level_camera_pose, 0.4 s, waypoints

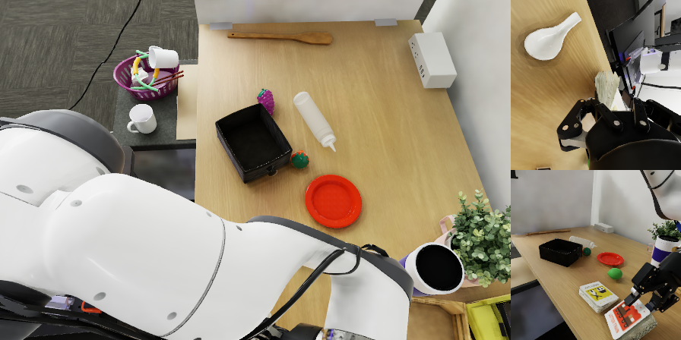R 4 711 3, -70 69 18, -59 -71 39, 61. Camera 777, 2 90 44, 100 -2 0
R501678251430569518441429539061

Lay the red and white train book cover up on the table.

R503683251431569519439429536088
